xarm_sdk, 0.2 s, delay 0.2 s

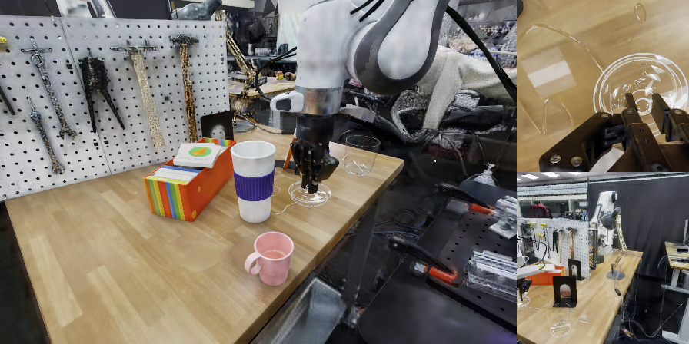R 399 127 58, -1 1 -100, -96 27 1, 22. Camera 111 532 346, 67 -58 -46, -67 -75 -2
arm.set_servo_cartesian([399.4, 126.6, 58.2, 179.5, 0.3, -105.7])
arm.set_gripper_position(217)

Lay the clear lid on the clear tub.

arm.set_servo_cartesian([386.7, 26.9, 129.9, 179.5, 0.2, -125.1])
arm.set_gripper_position(0)
